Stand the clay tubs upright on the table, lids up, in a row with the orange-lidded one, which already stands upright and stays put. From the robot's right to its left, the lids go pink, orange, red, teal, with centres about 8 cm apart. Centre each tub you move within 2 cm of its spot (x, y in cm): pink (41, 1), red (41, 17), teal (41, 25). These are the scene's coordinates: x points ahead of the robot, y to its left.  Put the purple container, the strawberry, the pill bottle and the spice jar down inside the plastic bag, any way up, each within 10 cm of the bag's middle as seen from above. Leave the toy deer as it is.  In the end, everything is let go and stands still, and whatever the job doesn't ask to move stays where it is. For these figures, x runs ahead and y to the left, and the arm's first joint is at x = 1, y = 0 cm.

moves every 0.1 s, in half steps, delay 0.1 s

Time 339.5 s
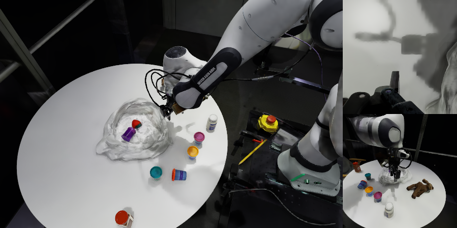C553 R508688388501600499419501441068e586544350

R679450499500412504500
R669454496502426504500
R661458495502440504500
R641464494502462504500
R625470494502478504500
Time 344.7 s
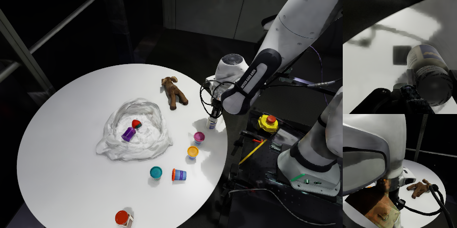C553 R552697392500600501463501407040e600537352

R488514499
R492514497
R498516498
R500514496
R502514496
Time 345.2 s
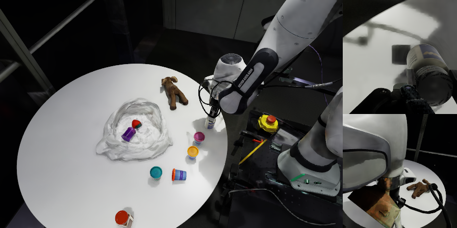C553 R550697392499600500462500408040e599537352

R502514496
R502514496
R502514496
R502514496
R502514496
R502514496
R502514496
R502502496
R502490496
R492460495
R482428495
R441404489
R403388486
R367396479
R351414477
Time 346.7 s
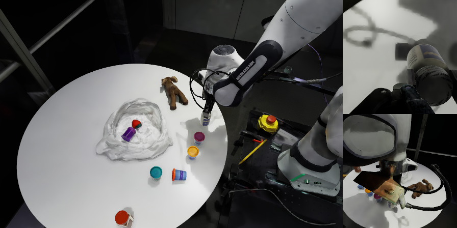C553 R540687391499600499462498407039e602535348

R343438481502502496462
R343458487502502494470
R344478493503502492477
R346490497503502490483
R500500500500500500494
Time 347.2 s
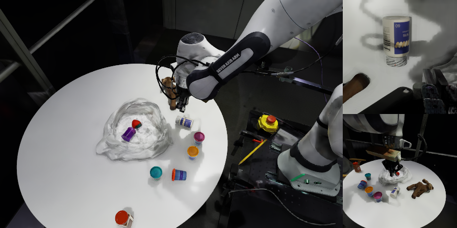C553 R510675386496600498463497407003e598537347

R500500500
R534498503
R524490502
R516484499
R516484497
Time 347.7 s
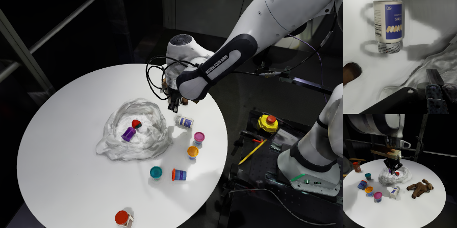C553 R505677386497600498464497407000e592539348

R516484497
R516486497
R516486497
R526490502502500500540
R536494507502500500540
R560504523502502500540
R583512537504504498540
R591534542504504498540
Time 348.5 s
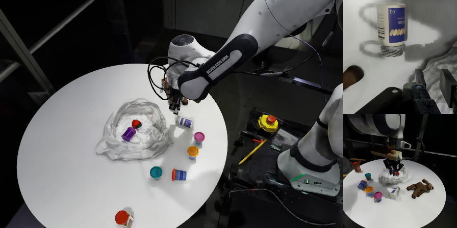C553 R508678387498600498464497407028e593539349

R589550540504504496540
R566558526504502498534
R543564516504502498524
R523554508504500498515
R514542505504500498505
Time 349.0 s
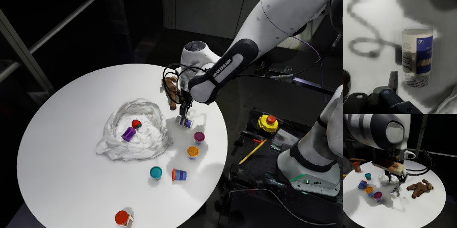C553 R519688392499600498461498408074e592540352

R509522507
R507508507
R507498509
R505494508
R507494509
